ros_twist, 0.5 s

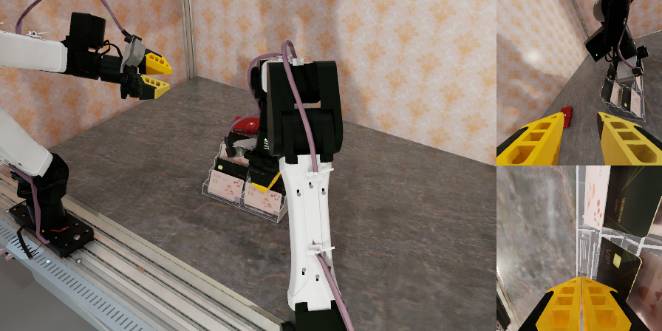R 300 -23 67, -18 1 -98, 98 10 -17, 0. L 307 245 242, 61 -76 -20, -74 -47 -48, 39. Camera -310 -408 617, 68 47 -57, 58 -82 0

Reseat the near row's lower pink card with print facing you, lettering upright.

right_twist: {linear: {x: 0.000, y: -0.001, z: 0.000}, angular: {x: 0.00, y: 0.00, z: 0.00}}
right_gripper: {position: 0.000}
left_twist: {linear: {x: 0.000, y: 0.000, z: 0.000}, angular: {x: 0.00, y: 0.00, z: 0.00}}
left_gripper: {position: 0.040}
